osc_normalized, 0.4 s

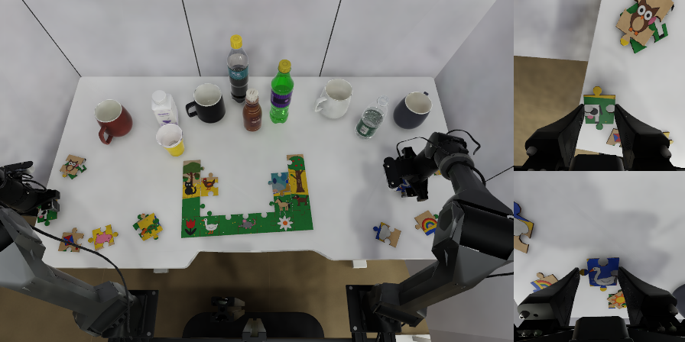R 310 -421 33, 1 -2 -100, 100 9 1, 63. L 248 551 33, -1 0 -100, 22 -97 0, 49. Camera 0 -8 850, 39 -1 -92, -1 -100 0

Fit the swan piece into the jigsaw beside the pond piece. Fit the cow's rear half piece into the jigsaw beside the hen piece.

[-0.003, -0.007, -0.002, 0.000, 0.003, -0.014, -0.15, 0.002, -0.014, -0.001, 0.000, 0.000, 0.000, 0.14]
